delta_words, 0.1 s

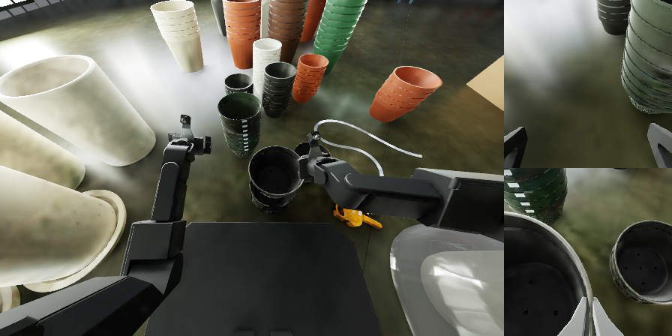R 180 438 283, -16 71 69, 98 0 22, 5. L -235 438 396, -6 52 85, 99 14 -1, 99. Base. Camera 768, -1 86 50, 100 1 0

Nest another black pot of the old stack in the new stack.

R left 1 up 1 near 1 tipaway 0 close 5 L right 0 tipaway 0 close 1 B500500500
